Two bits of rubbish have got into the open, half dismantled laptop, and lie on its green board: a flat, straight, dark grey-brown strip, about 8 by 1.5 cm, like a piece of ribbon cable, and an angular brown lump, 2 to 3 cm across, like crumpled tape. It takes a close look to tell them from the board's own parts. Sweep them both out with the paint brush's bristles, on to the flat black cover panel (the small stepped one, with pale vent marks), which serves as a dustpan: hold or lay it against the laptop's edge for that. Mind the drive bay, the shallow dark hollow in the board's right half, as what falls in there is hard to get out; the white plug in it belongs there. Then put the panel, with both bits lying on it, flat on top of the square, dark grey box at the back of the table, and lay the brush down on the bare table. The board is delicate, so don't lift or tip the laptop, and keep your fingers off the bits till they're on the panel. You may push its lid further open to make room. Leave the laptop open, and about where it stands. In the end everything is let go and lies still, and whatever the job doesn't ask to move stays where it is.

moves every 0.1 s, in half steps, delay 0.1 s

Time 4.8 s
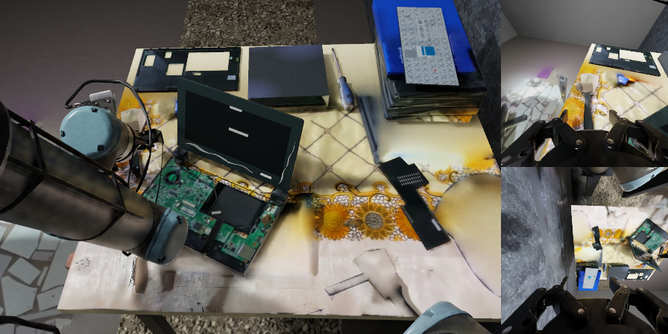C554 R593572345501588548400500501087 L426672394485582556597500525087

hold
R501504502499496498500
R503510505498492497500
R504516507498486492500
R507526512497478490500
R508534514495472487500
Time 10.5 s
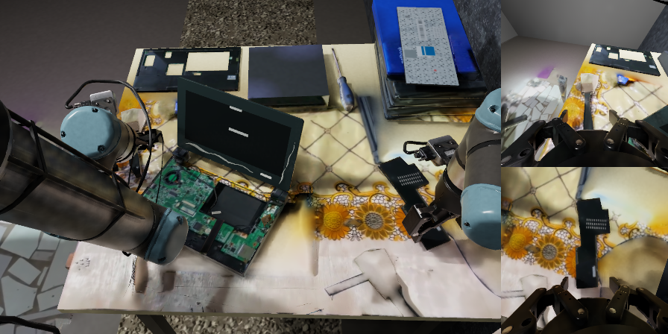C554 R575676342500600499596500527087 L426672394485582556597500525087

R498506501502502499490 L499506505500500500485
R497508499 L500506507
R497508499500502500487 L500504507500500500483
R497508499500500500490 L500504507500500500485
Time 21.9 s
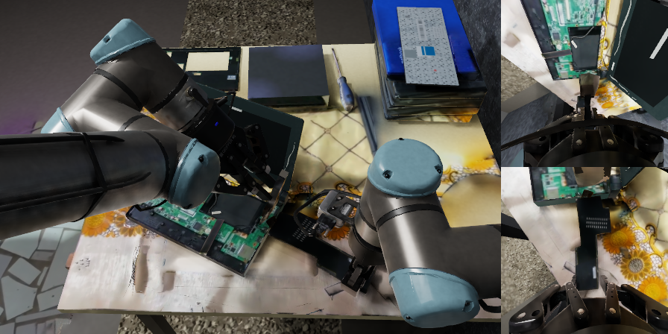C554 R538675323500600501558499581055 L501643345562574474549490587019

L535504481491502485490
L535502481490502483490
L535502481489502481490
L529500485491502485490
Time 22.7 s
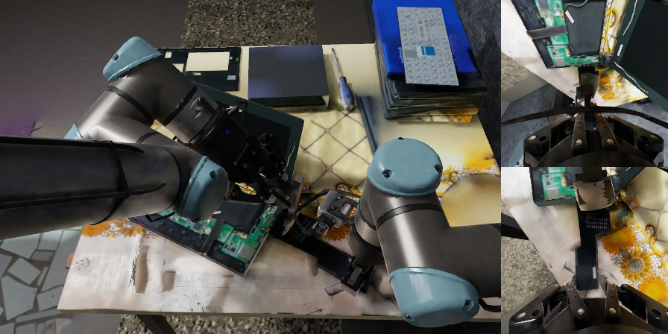C554 R538675323500600501558499581055 L509643341570564468549490587019

L512496493496502493490
L507492496
L503488498
L500488500
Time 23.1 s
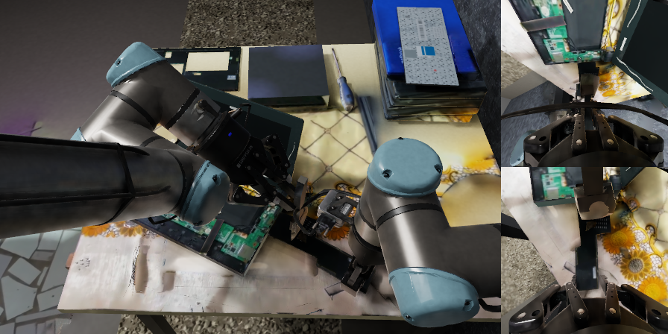C554 R538675323500600501558499581054 L510642340571561467549490587019

L500484500
L498484501
L498486501
L499486503
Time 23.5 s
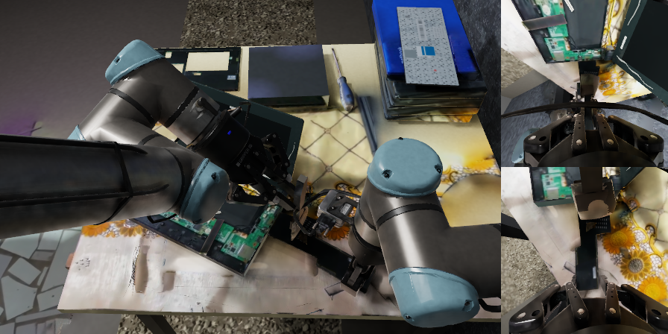C554 R538675323500600501558499581054 L510641340572561466549491587019

L499488503
L499488503
L499488503
L499488503
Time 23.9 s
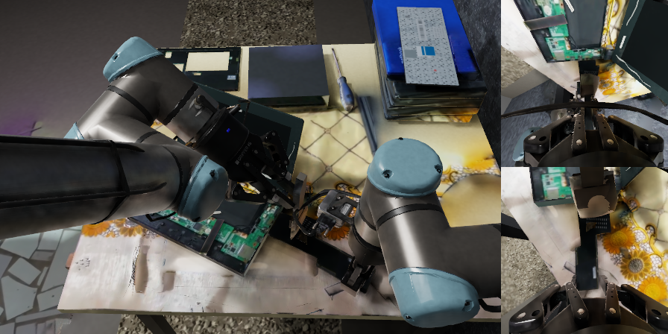C554 R538675323500600501558499581054 L509640340572561466549491587019

L501488502
L501488502
L500488500
L498488501
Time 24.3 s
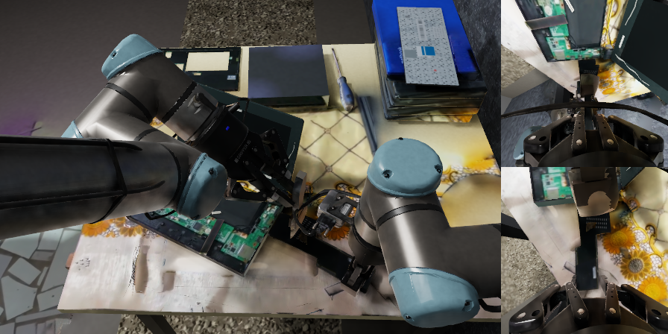C554 R538675323500600501558499581054 L509639340572561466549491587019

L498488501
L499490503
L499490503
L501492502
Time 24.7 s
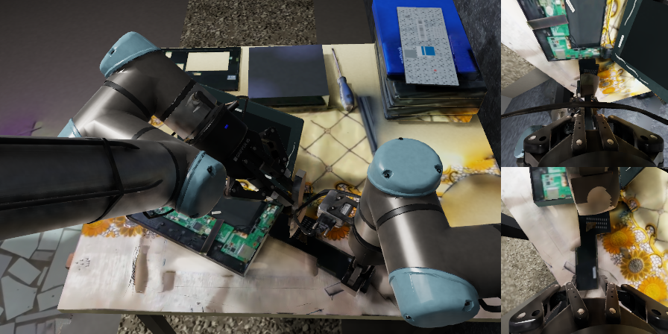C554 R538675323500600501558499581054 L509638340572561466549491587019

L501492502
L501494502
L501496502
L501496502
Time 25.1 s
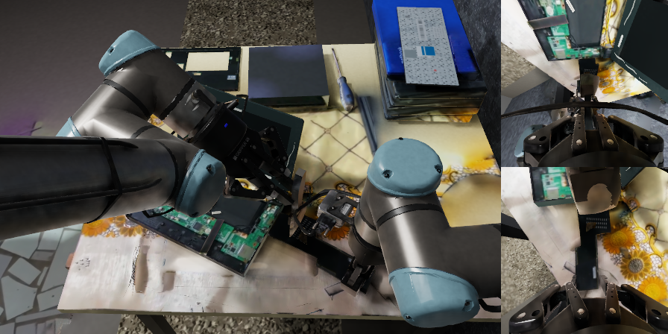C554 R538675323500600501558499581054 L509637340572561466549491587019

L501496502
hold
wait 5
L457504507505496509490
L359510509515486526490
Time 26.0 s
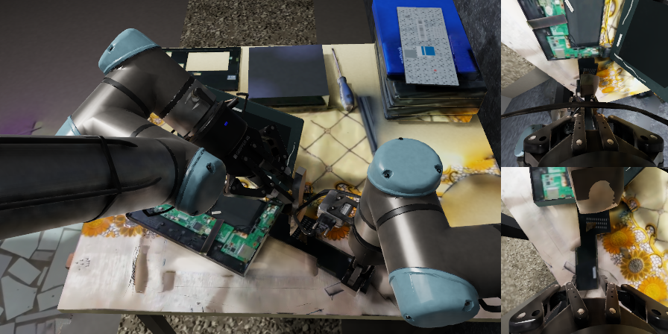C554 R538675323500600501558499581054 L509637341572561467549490587019

L261520500524480544490
L279520496520482542490
L283522483517484541490
L352516481510490529490
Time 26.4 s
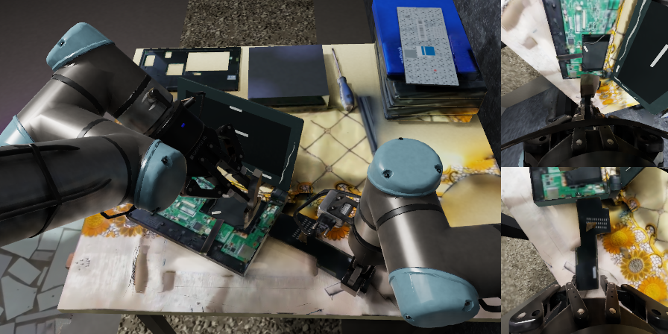C554 R538675323500600501558499581054 L485638342563574477544490589019

L404512483507494519490
L446508488503496510490
L473506493
L486504497
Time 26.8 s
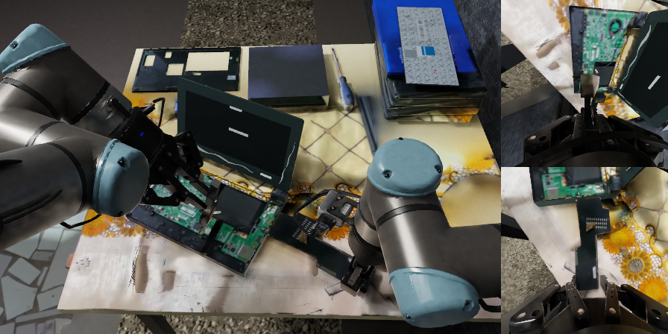C554 R538675323500600501558499581054 L474639340558579481542490590019

L493504497
L496504498
hold
hold
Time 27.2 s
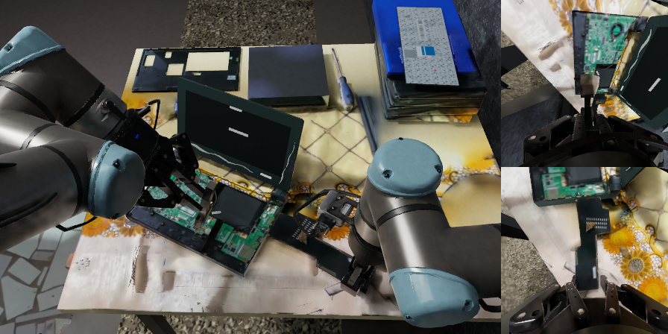C554 R538675323500600501558499581054 L473640340558579482542490590019

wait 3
R498500492 L506504499
R495500484 L510512497
R491500477 L513518495
R489502469 L515522494
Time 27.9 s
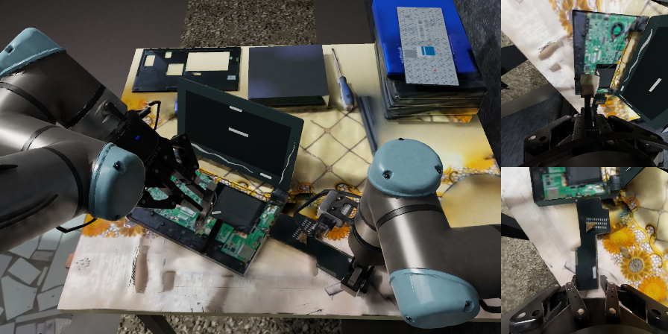C554 R538675322500600501558499581054 L473640339558579482542490590019

R486502469 L516522493
R485502467 L518522491
R485500467 L523518488
R485500467 L527512486
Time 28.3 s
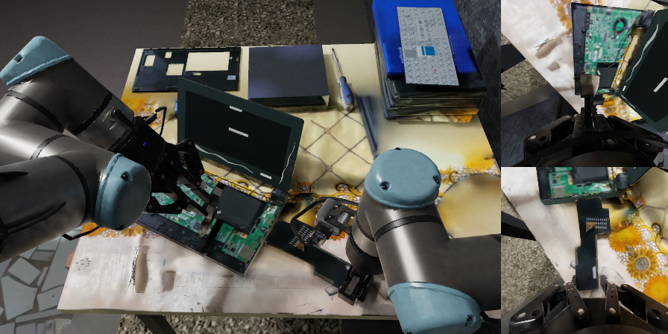C554 R537675318500600501558499581054 L475643339558579482542490590019

R483500468 L530508484
R483500468 L534504482
R483500468 L534502482
R483500468 L534502482
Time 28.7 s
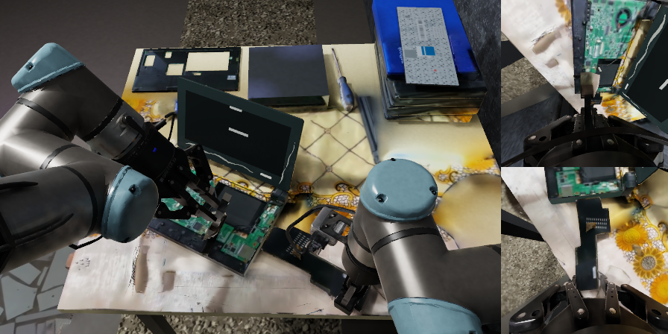C554 R535675315500600501558499581054 L479644337558579481542490590019

R487500475 L527500486501498502490
R487500478 L525500487
R488502479 L524500490
R489502481 L524500490500496500490
